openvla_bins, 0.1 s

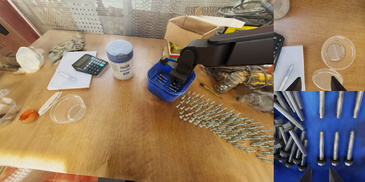R 192 -39 432, 2 55 83, 67 -62 40, 19. L -307 -124 182, 41 46 79, 4 86 -51, 33. Base. Camera 410, 1 -52 -85

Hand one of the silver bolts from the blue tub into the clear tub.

129 127 131 129 128 129 50 128 128 128 128 128 128 85 128 128 128
